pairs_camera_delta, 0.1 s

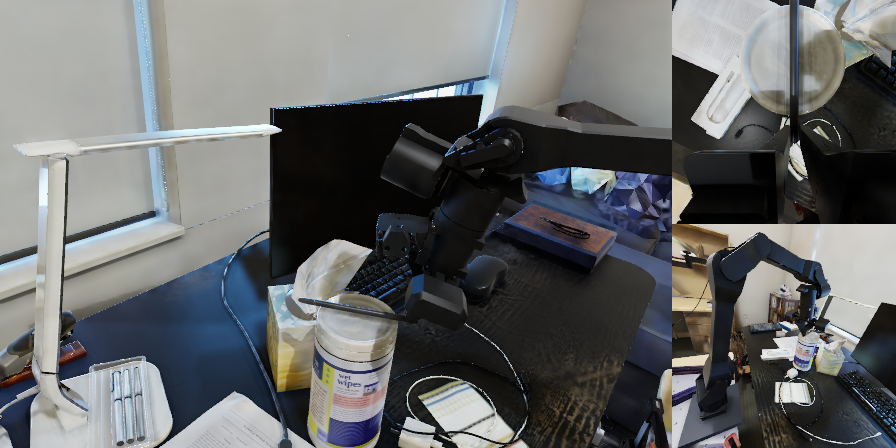R 96 111 599, -33 82 47, 18 -43 88, 6. Camera 591, 8 -89 -45

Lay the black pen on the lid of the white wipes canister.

position x=+0 y=+5 z=+2 rotation rx=+0.0 ry=+0.1 rz=+0.1 grip=-6
